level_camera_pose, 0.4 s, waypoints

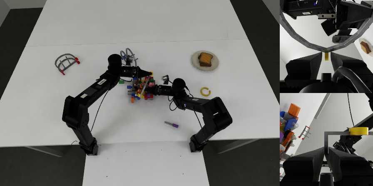R 12 771 454, -100 -3 9, -2 -84 -54, 9. L 35 672 486, 99 4 -10, 2 84 55, 20. Camera 908, -2 87 49, 100 2 0
R503693363400497509498416446009 L509668371599504490502584555020

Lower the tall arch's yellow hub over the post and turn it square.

R503691379408508539465439429000 L481667383592518534466578552020
